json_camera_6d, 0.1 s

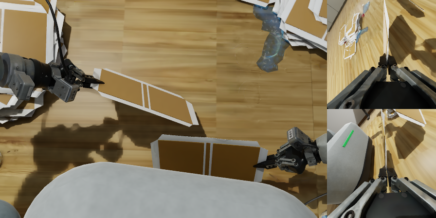R 241 144 1050, -85 27 45, 14 -71 69, 4. L -159 -65 1032, 75 7 65, -40 84 36, 3. Camera 1200, 0 -20 -98
{"right": {"position": [0.241, 0.144, 1.050], "rotation": [-0.507, -0.652, -0.563, 0.139, -0.707, 0.693], "gripper": 0.004}, "left": {"position": [-0.159, -0.065, 1.032], "rotation": [0.526, 0.534, -0.662, -0.397, 0.842, 0.364], "gripper": 0.003}}

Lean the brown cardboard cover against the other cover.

{"right": {"position": [0.238, 0.145, 1.051], "rotation": [-0.492, -0.630, -0.601, 0.128, -0.735, 0.666], "gripper": 0.000}, "left": {"position": [-0.141, -0.056, 1.041], "rotation": [0.530, 0.475, -0.702, -0.353, 0.877, 0.327], "gripper": 0.000}}
